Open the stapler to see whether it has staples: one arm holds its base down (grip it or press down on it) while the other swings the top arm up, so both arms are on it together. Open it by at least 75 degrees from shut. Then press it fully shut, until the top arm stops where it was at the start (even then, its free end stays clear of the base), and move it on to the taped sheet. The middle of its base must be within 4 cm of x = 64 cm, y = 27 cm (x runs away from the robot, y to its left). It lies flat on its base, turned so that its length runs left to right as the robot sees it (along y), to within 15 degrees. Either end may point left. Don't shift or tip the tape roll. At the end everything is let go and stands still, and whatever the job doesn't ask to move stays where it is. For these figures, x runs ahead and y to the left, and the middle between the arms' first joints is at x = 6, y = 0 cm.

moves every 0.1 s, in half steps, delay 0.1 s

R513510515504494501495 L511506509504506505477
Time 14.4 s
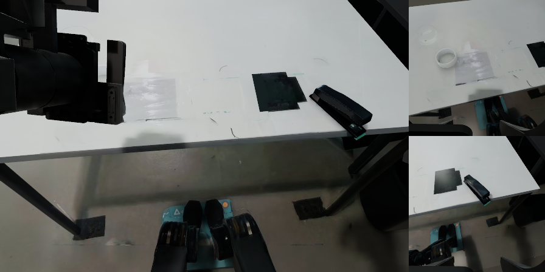C554 R580580299510569572599499487073 L457578319509566575599500489073

R524522528509486503495 L522512516510512511477
R538540544514478504500 L536522526517520518488
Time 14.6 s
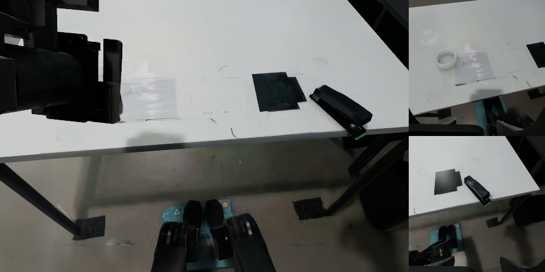C554 R581580300510568573599499487069 L458578319509565576599500487052

R543558553516470503500 L539534529517524524509
R529552554514468504500 L530530532517520524500
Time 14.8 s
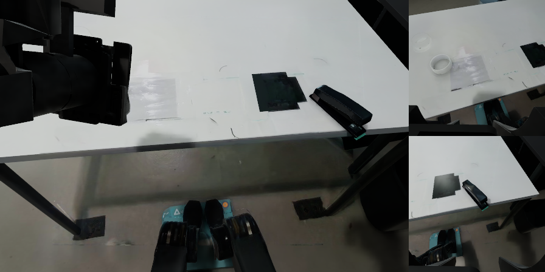C554 R586582302508565576599501490068 L462579320513562578598504481052

R525548561518464504500 L528526539519520525500
R525546568523460505500 L528526539522520528500
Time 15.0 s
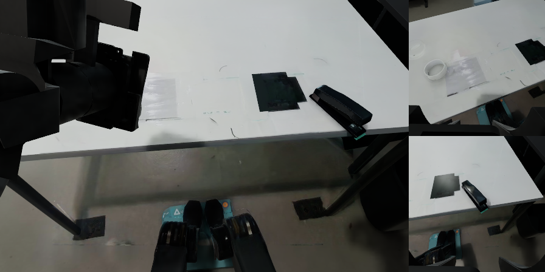C554 R589586305503562578600502495068 L466581322515560579596509475050

R526554563518466504500 L524522534521518525500
R529570566515464506500 L527524535522520526500
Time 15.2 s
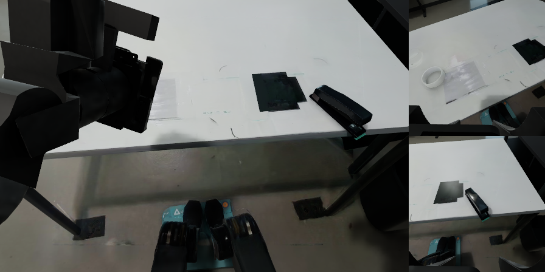C554 R592586309497556583600502502068 L469583325517557581594515469050

R527576569515462506500 L528522539524522528500
R525570561513466506500 L526522533521518525500
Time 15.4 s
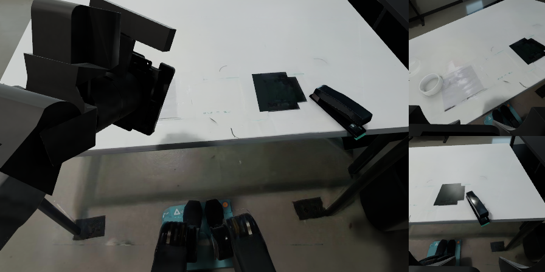C554 R595589313491552585600503509068 L472585327519553582591521465050

R527574561515466506500 L530524532522520526500
R523576562516464505500 L531524536522522528500
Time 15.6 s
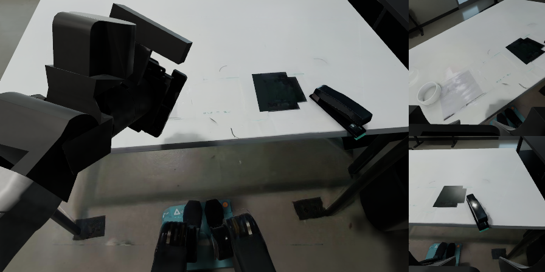C554 R598593318485549586599503516068 L475586329522550584588527461050

R520570554515466506500 L528526533519518525500
R521578556515466506500 L530530534520520527500
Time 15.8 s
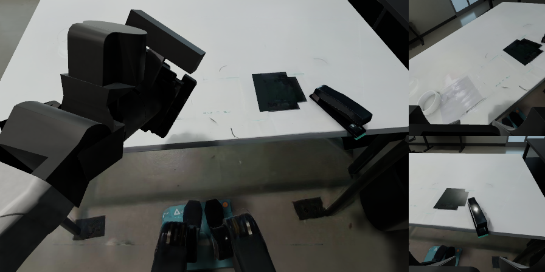C554 R600596323478544587597503523068 L478587331525546585584534457050

R519582557515466508500 L534536539520522529500
R515576550515468506500 L531542536516520528500
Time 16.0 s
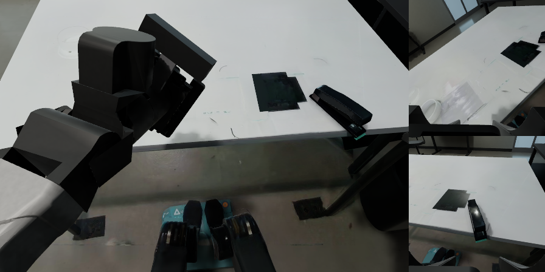C554 R602600327472540587595502530068 L481587333528542586580540455050

R510582549513470508500 L539550540517522530500
R505580551515468508500 L547558545520526533500
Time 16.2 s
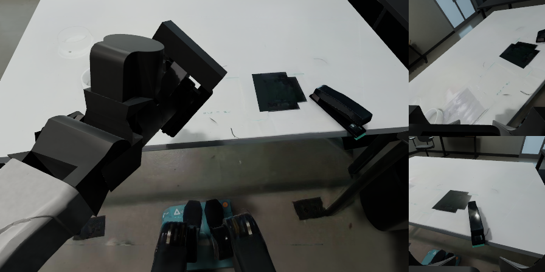C554 R604604331466536587593502536068 L483587335530539587575547453050

R497574547515470508500 L556564549521532537500
R493572541515474506500 L563568550521536537500
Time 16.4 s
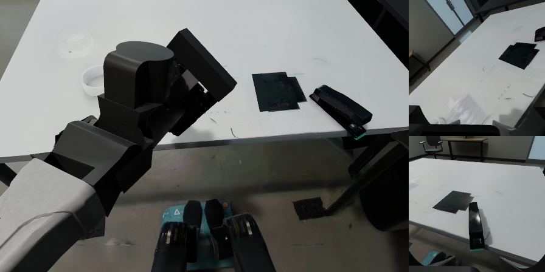C554 R604609335459532585590502543068 L486589338533535588569555452050

R494546525509482503500 L565562550524536539500
R496530512507488502500 L567558549525538538500
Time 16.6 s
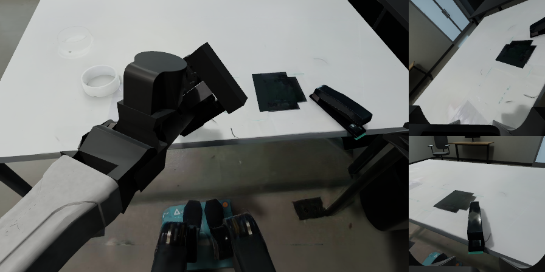C554 R604613338454529584588501547068 L490593342536533587560563451050

R495528504503492501500 L570556546527540537500
R496532501499494503500 L570558546527540537500
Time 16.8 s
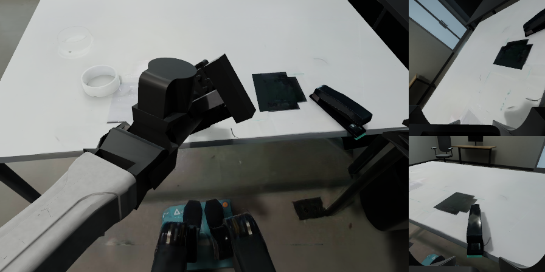C554 R604612339453527584587499549068 L495595346541530586551570451050

R497538499495494504500 L570560544525540538500
R497540497494496506500 L571562542525540538500
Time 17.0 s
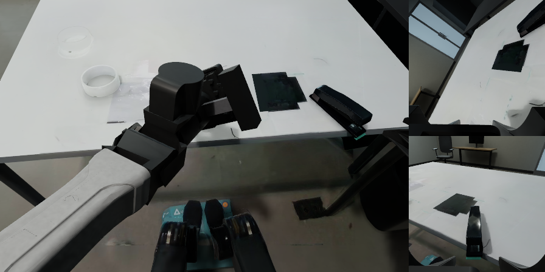C554 R604611340453526584587498550068 L500597349547527584541578452050

R497540497494496506500 L572562539525542538500
R497542497494496506500 L570554538525540536500
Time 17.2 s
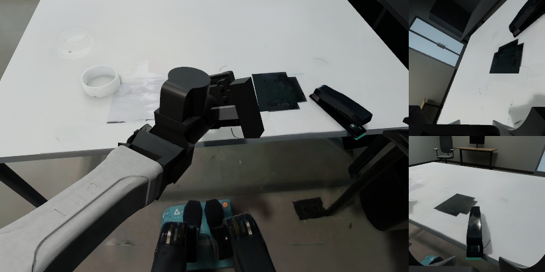C554 R604611340452525584587497550068 L504600353552526581530583454050

R497542497492496507500 L556538528520532527500
R497544497492498507500 L551524527518528523500
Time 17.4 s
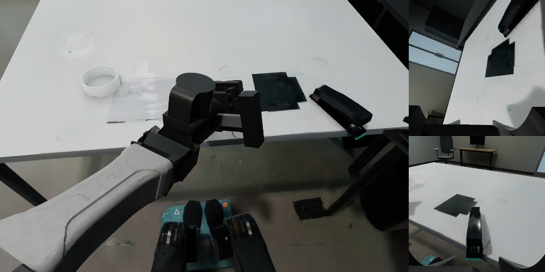C554 R604611340452525584586497550068 L508605355556527578519587455050

R499544496492498507500 L548514524519526519500
R499544496492498507500 L546516525518524517500
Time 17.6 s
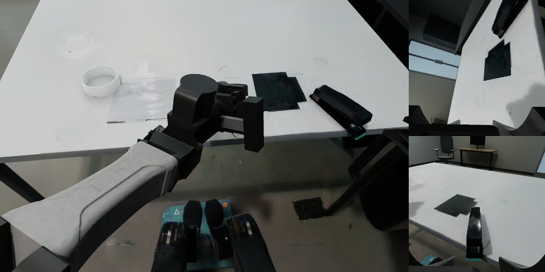C554 R604611340452525584586496550068 L511605357560526576513590458050

R498546494490498508500 L541530520512522517500
R496546495490498508500 L532538514508518516500
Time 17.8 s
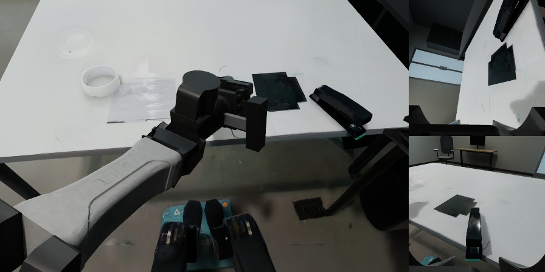C554 R604610340452525584586496550068 L513604359563524574509592463050

R496546495490498508500 L529536511505514515500
R496546495490498508500 L527532512504514513500
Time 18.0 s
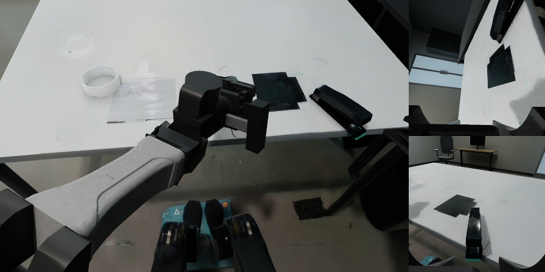C554 R604610340452525584586496550068 L515605360564524573504593465050

R496546495490498508500 L528532514504514513500
R498546494490498508500 L528534514504514513500
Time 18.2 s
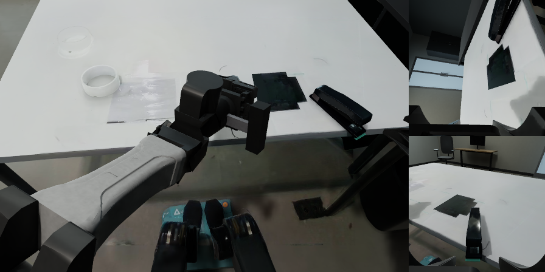C554 R604610340452525584586496550068 L516605361565524572502594467050

R498546494490498508500 L527540512504514513500
R498540494491498505500 L522540509501510510500
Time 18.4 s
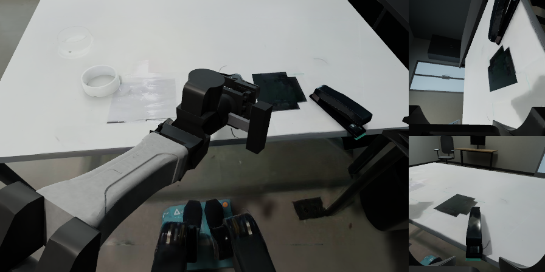C554 R604612340452525584586497551068 L518604362567524571499595469050

R497530492493498504500 L517538507499508509500
R497526492493498504500 L514532504498506507500
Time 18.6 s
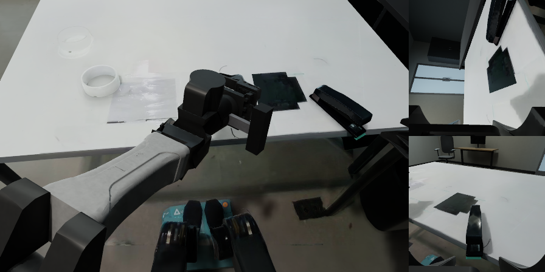C554 R604613340451525584586498551068 L518605362568524570497595470050

R497526492493498504500 L512530504497506505500
R498526494493500504500 L511532502497504505500
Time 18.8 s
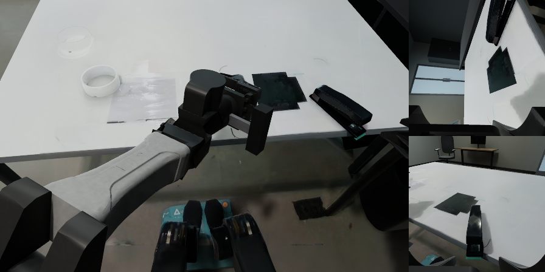C554 R604613340451525583586498551068 L519605362568524569497595470050

R498526494493500504500 L511534502496504506500
R498526494493500504500 L509534503496504506500
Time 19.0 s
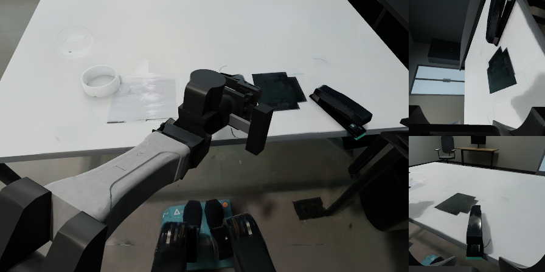C554 R604613340451525583586498551068 L519605362568524569497595470050

R498526494493500504500 L509534503496504506500
R498526494493500504500 L509534503496504506500
R498526494493500504500 L509534503496504506500
R498520494494500502500 L509534503496504506500
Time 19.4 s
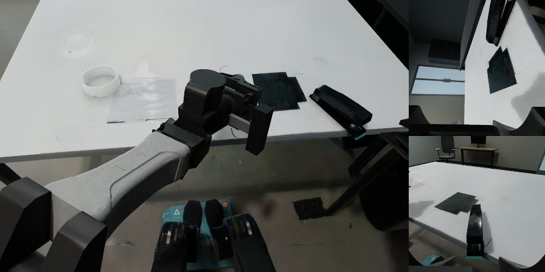C554 R604614340451526583586499551068 L519605362568524569497595470050

R501510496 L509532503495502504500
L506526500
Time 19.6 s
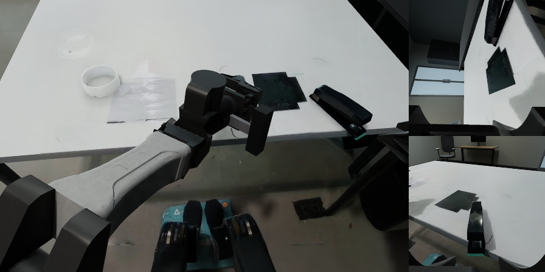C554 R603616340451527583586501551068 L519607363568525569495595470050

L504512499
L503504497
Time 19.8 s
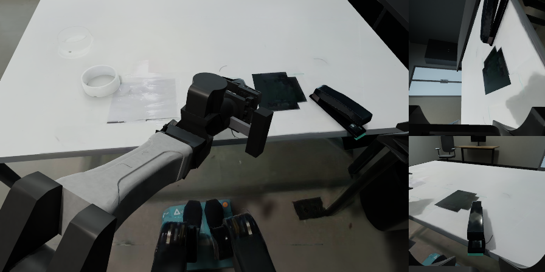C554 R603616340451527583586501551068 L520609363568526568495595469050

L501502497
L501502497
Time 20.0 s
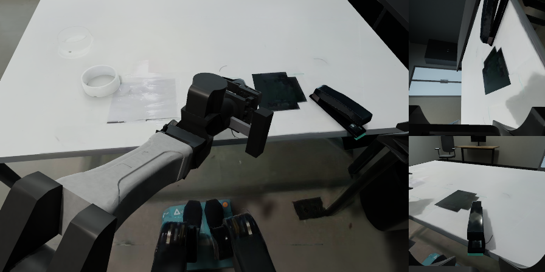C554 R604616340451527583586500551068 L520609363568526568495595469050

hold
hold
